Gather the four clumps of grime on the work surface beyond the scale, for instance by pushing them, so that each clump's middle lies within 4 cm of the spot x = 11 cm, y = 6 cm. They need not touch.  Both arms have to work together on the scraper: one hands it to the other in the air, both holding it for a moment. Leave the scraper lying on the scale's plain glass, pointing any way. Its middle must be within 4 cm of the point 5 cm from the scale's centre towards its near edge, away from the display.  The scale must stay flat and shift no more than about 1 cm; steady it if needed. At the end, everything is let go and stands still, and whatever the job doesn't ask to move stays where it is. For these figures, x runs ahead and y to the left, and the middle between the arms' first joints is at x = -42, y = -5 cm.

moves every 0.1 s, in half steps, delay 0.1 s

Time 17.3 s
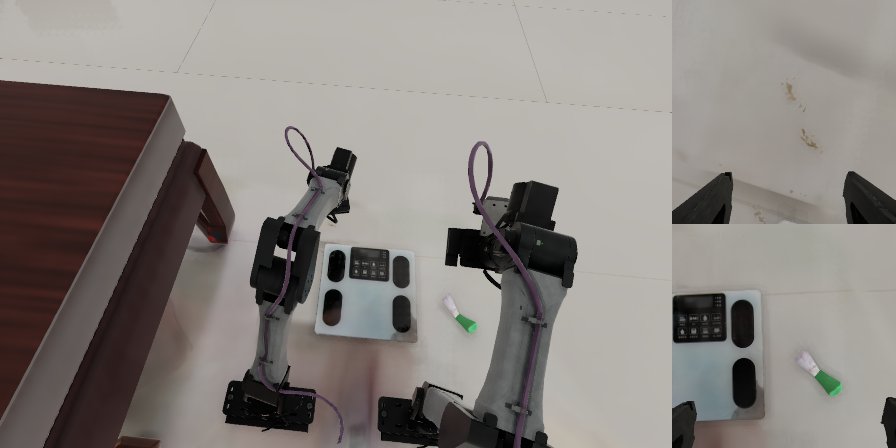C558 R570655333505588548599501488090 L496706394491591541599503514055

L525460479510576492500
L527470485508558493500
L527466497510536492500
L523458507513522494500
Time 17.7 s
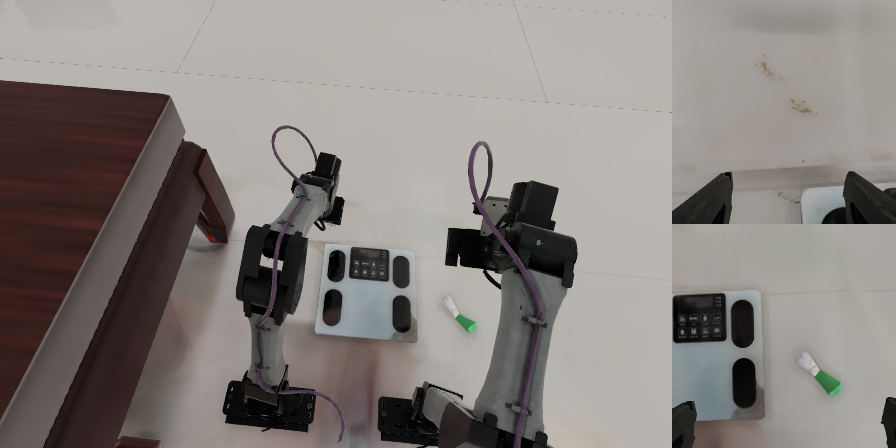C558 R570655333505588548599501488090 L496707389507592539598501481055

L516454511515512493500
L513454513515506495500
L510454511515504495500
L508454512513502496500
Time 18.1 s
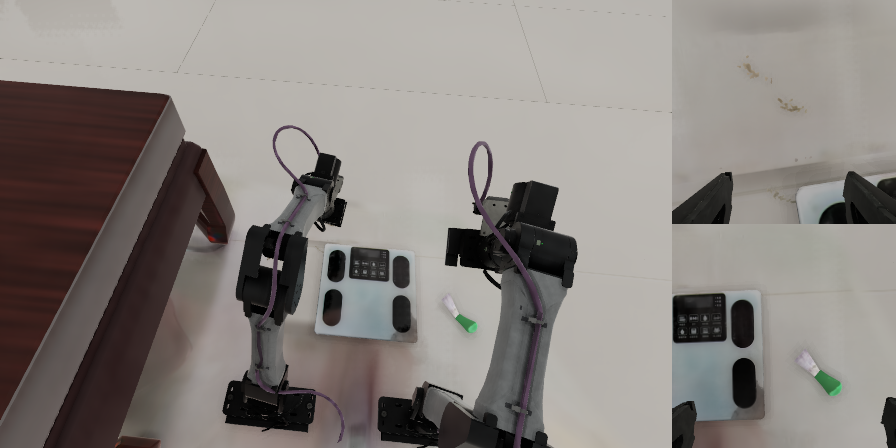C558 R570655333505588548599501488090 L498707389510592539597500474055

L508458510513500496500
L507470508509500497500
L506484506
L505498503
